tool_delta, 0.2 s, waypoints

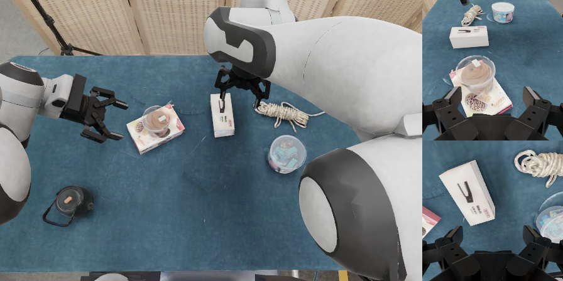R 85 710 397, -8 94 -32, 97 0 -26, 85. L -239 720 338, 78 63 -3, -3 -1 -100, 85. Camera 850, 1 93 36, 100 -1 0

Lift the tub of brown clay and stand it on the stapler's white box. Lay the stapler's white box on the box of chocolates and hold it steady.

R539459513490492475500 L479472517502518500500
